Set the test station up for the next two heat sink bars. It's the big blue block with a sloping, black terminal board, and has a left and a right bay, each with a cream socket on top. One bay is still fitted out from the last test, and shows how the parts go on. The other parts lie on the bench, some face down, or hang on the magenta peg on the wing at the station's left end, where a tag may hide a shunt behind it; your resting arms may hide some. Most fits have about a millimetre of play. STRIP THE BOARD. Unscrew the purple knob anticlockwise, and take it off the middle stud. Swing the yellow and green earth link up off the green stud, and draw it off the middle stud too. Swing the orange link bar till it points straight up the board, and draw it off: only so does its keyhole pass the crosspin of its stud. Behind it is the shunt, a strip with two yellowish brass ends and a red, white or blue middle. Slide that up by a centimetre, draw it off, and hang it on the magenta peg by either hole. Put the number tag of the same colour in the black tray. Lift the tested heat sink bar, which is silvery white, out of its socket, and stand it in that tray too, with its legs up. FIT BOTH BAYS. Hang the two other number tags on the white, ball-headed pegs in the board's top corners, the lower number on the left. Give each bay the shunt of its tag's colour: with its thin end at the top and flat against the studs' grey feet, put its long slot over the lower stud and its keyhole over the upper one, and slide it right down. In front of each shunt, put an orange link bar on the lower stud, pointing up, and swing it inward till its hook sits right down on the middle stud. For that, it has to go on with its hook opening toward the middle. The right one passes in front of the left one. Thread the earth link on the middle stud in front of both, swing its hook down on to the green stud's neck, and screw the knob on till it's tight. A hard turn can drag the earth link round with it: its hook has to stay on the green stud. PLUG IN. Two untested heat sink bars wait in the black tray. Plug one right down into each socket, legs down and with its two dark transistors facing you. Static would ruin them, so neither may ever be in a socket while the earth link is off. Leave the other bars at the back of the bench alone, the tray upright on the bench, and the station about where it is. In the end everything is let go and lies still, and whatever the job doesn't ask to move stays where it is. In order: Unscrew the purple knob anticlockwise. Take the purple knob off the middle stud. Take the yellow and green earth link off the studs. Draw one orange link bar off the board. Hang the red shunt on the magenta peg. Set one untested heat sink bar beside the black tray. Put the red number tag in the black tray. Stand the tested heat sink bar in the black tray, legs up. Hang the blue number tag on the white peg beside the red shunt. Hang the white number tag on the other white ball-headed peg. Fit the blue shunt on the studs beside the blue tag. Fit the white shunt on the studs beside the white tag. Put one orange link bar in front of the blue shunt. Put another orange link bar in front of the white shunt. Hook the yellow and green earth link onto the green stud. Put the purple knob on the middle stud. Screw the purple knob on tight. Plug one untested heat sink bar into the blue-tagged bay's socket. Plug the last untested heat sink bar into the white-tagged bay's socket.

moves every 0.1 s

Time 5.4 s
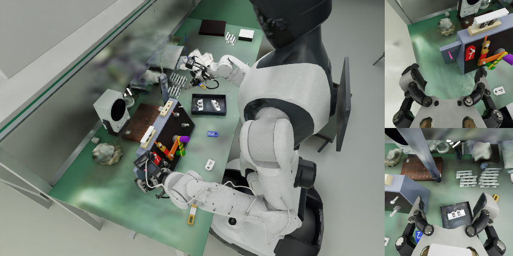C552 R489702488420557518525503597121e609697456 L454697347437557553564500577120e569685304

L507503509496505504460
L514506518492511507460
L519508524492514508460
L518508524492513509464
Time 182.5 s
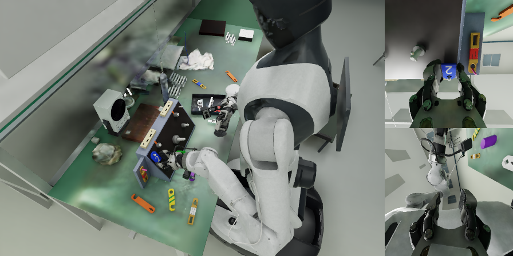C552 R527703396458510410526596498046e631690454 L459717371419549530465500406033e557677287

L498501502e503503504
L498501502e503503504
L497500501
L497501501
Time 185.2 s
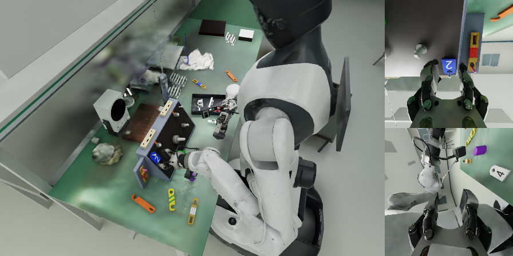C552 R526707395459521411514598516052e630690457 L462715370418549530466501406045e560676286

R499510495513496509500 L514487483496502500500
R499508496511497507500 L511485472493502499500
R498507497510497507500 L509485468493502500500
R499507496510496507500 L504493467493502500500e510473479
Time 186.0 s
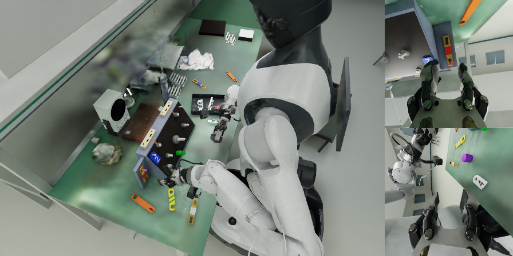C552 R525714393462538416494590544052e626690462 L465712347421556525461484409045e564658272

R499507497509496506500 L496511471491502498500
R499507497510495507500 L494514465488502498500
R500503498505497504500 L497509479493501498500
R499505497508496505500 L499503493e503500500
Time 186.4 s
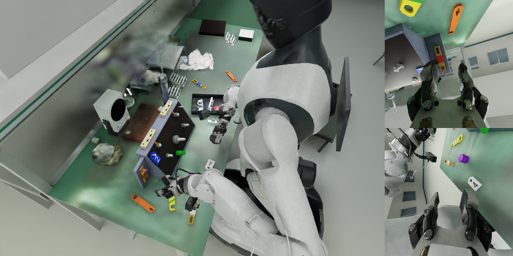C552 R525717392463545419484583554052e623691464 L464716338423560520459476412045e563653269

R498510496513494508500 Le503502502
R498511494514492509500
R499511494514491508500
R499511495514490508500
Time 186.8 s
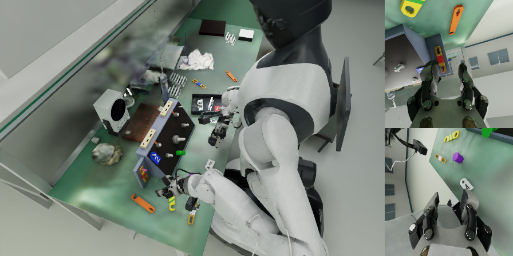C552 R524722390465557425468568566052e618692466 L464716338423560520459476412045e564653269

R499511495514490508500
R499512495514490507500
R499512494514489507500
R498512494514488507500
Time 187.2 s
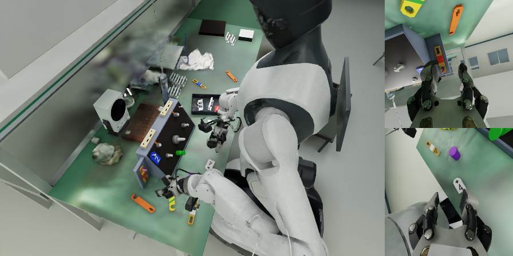C552 R523727389469568434451549573052e611693468 L464716338423560520459476412045e564653269

R498512494514488507500
R498511495513488506500
R498511495513488505500
R497512495513487505500
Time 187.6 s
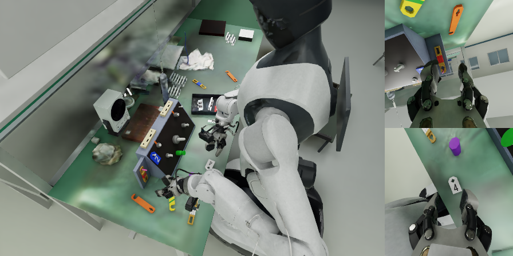C552 R523732387474578443435530570052e602694468 L464716338423560520459476412045e564653269

R498512494513487505500
R498512495513487505500
R498511495513486504500
R497511496512487503500e471497501
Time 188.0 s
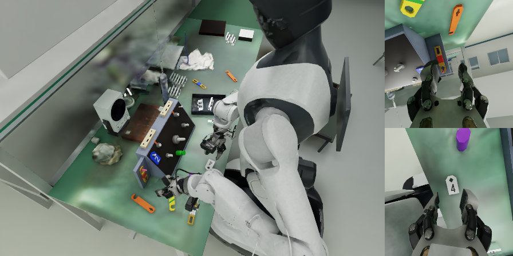C552 R522737385479586454421513560052e593694466 L464716338423560520459476412045e564653269

R497509496509489503500e473496503
R498507498508491503500
R499504499505495501500
R499503498503496501500
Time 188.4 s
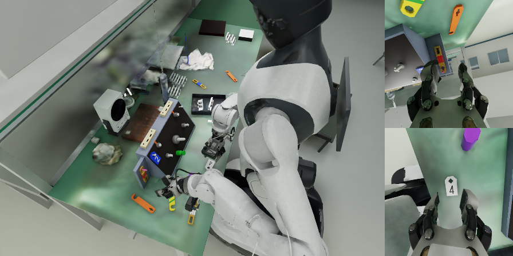C552 R522740384481590460415506552052e585693467 L464716338423560520459476412045e564653269

R499505499505494501500e482495504
R499505498506493501500e478493504
R497505499506493501500
R498504499504495501500
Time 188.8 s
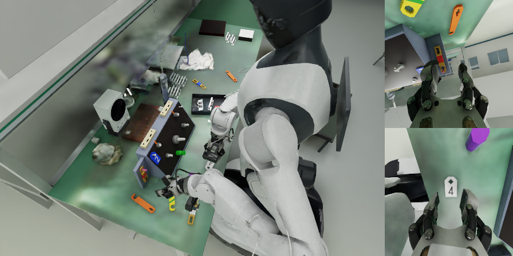C552 R521742383484592465410501544052e579692467 L464716338423560520459476412045e564653269

R499502499
Re494497503
Re494497503
hold
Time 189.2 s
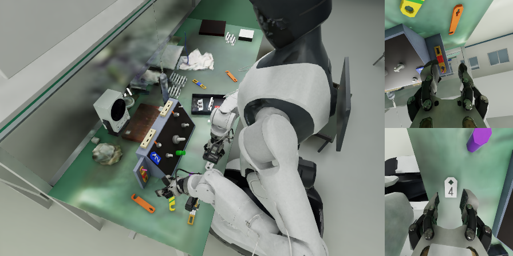C552 R521742383484592465410500543052e577691468 L464716338423560520459476412045e564653269

hold
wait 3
R500503501
R500506501
R500508501
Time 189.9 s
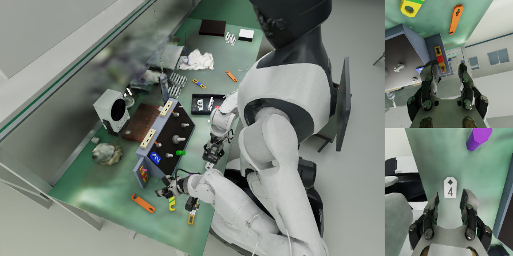C552 R521744383484592466410500543052e577691468 L464716338423560520459476412045e564653269

R501507501e492495505
R501507501e491494507
R499507502
R500507501501499500500
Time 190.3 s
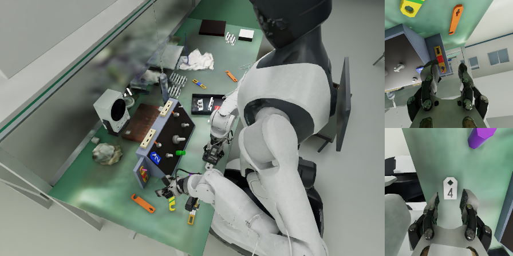C552 R521747384484593466410500543052e575689470 L464716338423560520459476412045e564653269

R500506501
R500504500
R500503499e493496504
R500505499e492495504
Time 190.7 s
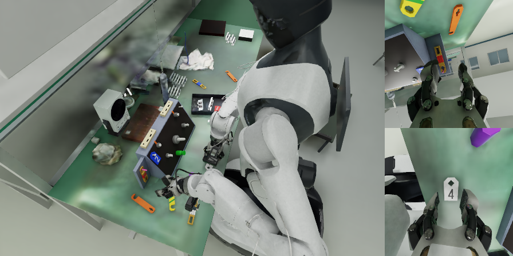C552 R521749383484593466410500543052e575689470 L464716338423560520459476412045e564653269

R499506502
R500506501
R500505500
R500503500
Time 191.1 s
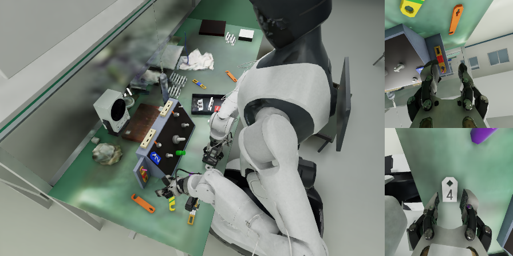C552 R521751384484593466410500543052e574688471 L464716338423560520459476412045e564653269

R501502499
R501502499
R501502499e494497502
R501502499e493496503
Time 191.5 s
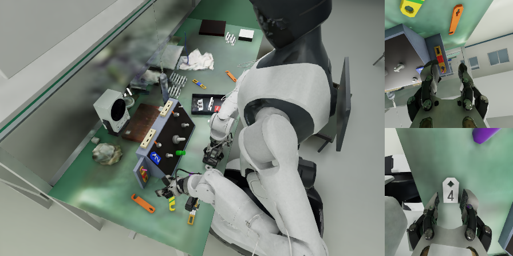C552 R521751384484593466410500543052e573688471 L464716338423560520459476412045e564653269

hold
R500502500
R500502500
R500502500
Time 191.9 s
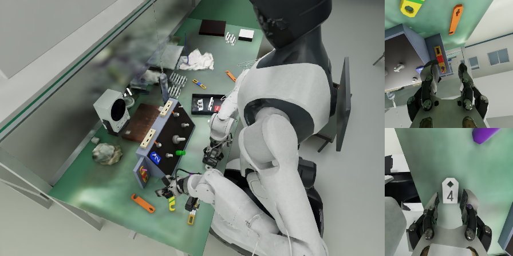C552 R521752384484593466409500542052e572687472 L464716338423560520459476412045e564653269

R500500500
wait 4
R500499500
R500499500500500500460
R500499499500500500460
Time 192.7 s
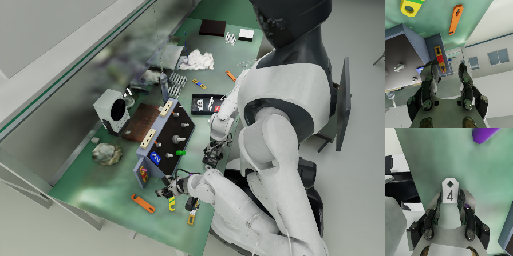C552 R521752384484593466409500542041e572687472 L464716338423560520459476412045e564653269

R500500500500500500460
R500500500500500500466
R500500500500500500466
R500500500500500500466
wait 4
R500497500
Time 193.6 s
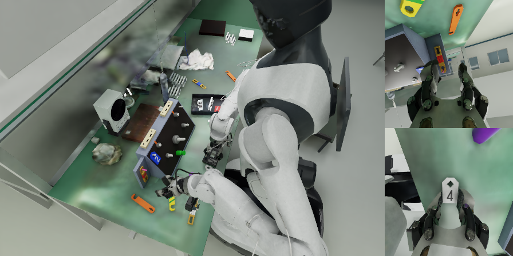C552 R521751384484593466409500542035e572687472 L464716338423560520459476412045e564653269

R500494500
R500487500
R499481500
R499480505495506503490
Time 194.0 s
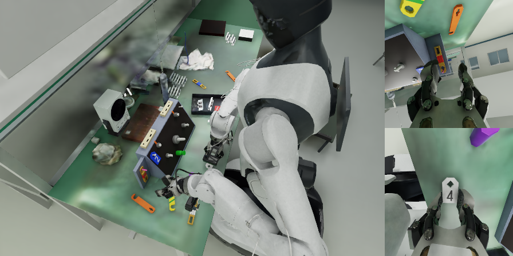C552 R521746384483592465410500544035e573687473 L464716338423560520459476412045e564653269

R500481510491513506490
R504483521492516506490
R506483527492516506490e535492530
R503484531493516506490e536489530
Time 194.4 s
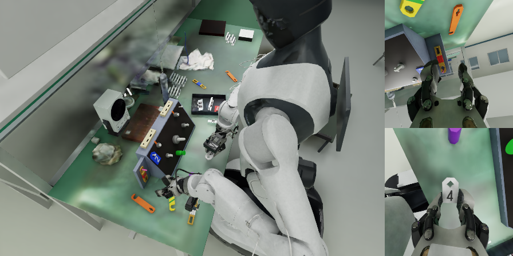C552 R522739393466586461423498563035e585685483 L464716338423560520459476412045e564653269

R500484532494516506490
R496484530494516507490
R493485530494516507490
R491486529495516507490
